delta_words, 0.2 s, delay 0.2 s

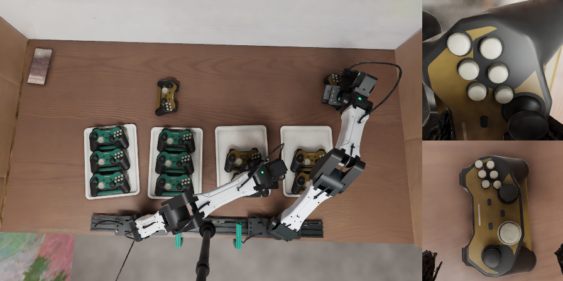R 516 1050 373, 17 86 48, 98 -10 -17, 91. L 154 1061 22, 3 100 -7, 3 -8 -100, 63. Camera 1147, 1 99 17, 100 -1 0

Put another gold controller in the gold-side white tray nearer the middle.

R right 0 open 1 L left 5 down 30 away 7 tipnear 1 tipleft 2 close 41
